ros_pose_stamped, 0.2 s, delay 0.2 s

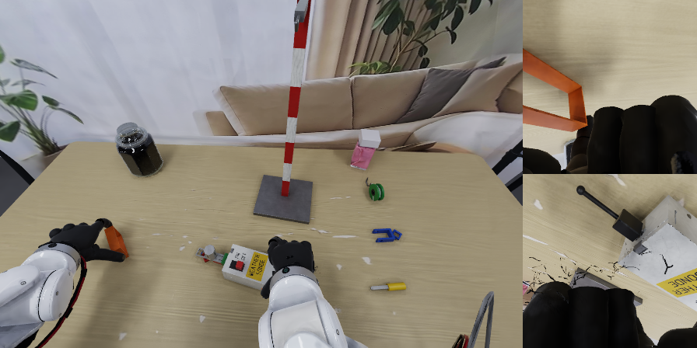R 364 -65 70, 9 24 -97, -95 31 -1, 88, tips -30 -83 212, -13 -207 208, -4 -128 129, 4 -129 100, 23 -132 101. L 437 413 36, 15 -22 -96, 81 59 -1, 88, tips -59 98 197, -41 218 196, -21 139 96, -6 135 87, 10 128 81. Camera 161 -12 621, 68 1 -74, 0 -100 -1
right_pose: {position: {x: 0.3645, y: -0.0654, z: 0.0697}, orientation: {x: -0.581, y: 0.803, z: 0.072, w: 0.110}}
right_gripper: {position: 0.0879}
right_thumb: {thumb_x: -0.0295, thumb_y: -0.0834, thumb_z: 0.2119}
right_index: {index_x: -0.0133, index_y: -0.2068, index_z: 0.2082}
right_middle: {middle_x: -0.0041, middle_y: -0.1282, middle_z: 0.1286}
right_ring: {ring_x: 0.0044, ring_y: -0.1286, ring_z: 0.1002}
right_little: {little_x: 0.0234, little_y: -0.1318, little_z: 0.1012}
left_pose: {position: {x: 0.4367, y: 0.4132, z: 0.0360}, orientation: {x: 0.446, y: 0.885, z: -0.065, w: 0.119}}
left_gripper: {position: 0.0879}
left_thumb: {thumb_x: -0.0585, thumb_y: 0.0979, thumb_z: 0.1970}
left_index: {index_x: -0.0413, index_y: 0.2181, index_z: 0.1956}
left_middle: {middle_x: -0.0207, middle_y: 0.1386, middle_z: 0.0961}
left_ring: {ring_x: -0.0059, ring_y: 0.1350, ring_z: 0.0869}
left_little: {little_x: 0.0104, little_y: 0.1277, little_z: 0.0807}

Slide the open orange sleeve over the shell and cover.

right_pose: {position: {x: 0.3644, y: -0.0652, z: 0.0697}, orientation: {x: -0.581, y: 0.803, z: 0.072, w: 0.110}}
right_gripper: {position: 0.0901}
right_thumb: {thumb_x: -0.0294, thumb_y: -0.0835, thumb_z: 0.2119}
right_index: {index_x: -0.0132, index_y: -0.2067, index_z: 0.2082}
left_pose: {position: {x: 0.4414, y: 0.4081, z: 0.0388}, orientation: {x: 0.447, y: 0.884, z: -0.065, w: 0.118}}
left_gripper: {position: 0.0403}
left_thumb: {thumb_x: -0.0494, thumb_y: 0.1050, thumb_z: 0.1998}
left_index: {index_x: -0.0314, index_y: 0.2089, index_z: 0.1970}
